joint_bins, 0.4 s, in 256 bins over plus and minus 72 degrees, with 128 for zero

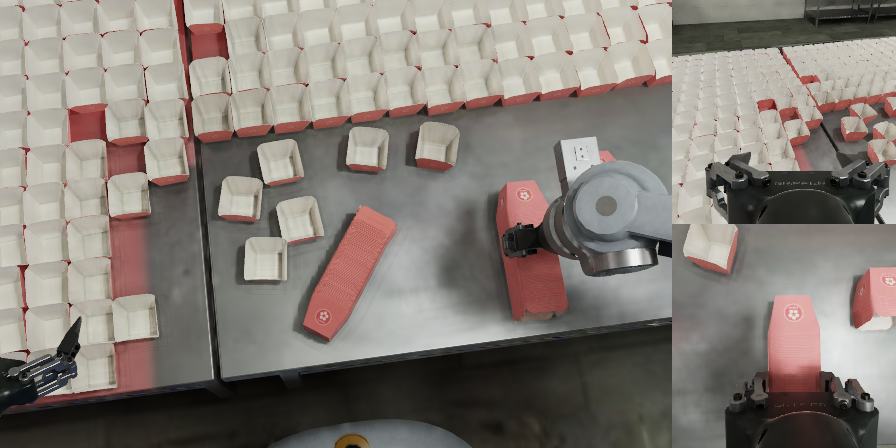R joints 4 24 -79 118 131 -22 56, 338 -264 45, 16 0 -99, -4 -100 0, 54. L joints 128 -71 -73 -135 -29 30 31, 305 335 197, 79 -23 -56, -27 -96 2, 102. Camera 98 30 1031, 30 -4 -95, -14 -99 0

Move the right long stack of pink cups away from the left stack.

128 128 127 126 123 124 124 109 128 128 128 128 128 128 128 255
